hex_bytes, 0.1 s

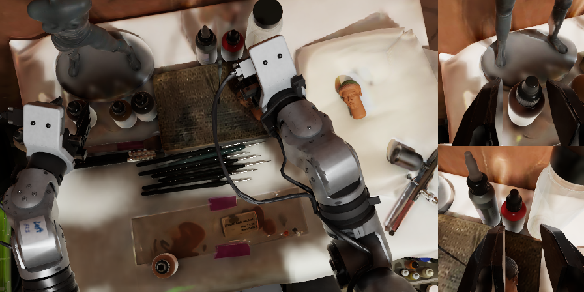R 48 766 252, -35 56 75, 91 0 42, 29. L -213 794 191, 14 48 87, 99 -1 -16, 37. Camera 870, 0 99 16, 100 0 0

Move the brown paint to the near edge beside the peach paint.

81280F852800800800A5D8008008008087F87FEFFF
